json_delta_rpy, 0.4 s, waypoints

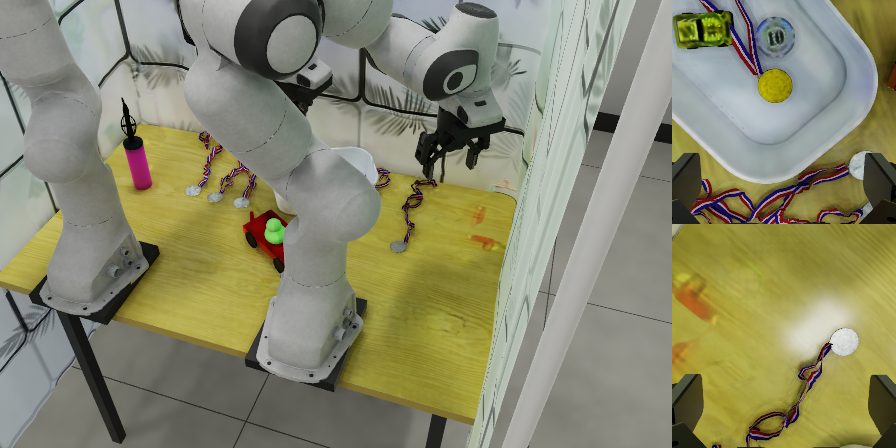R 273 -408 216, 0 1 -100, -65 76 1, 85. L 339 -46 171, 1 3 -100, -97 23 0, 85. Camera -766 -518 1025, 69 23 -68, 32 -95 1

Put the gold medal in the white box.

{"done": true}
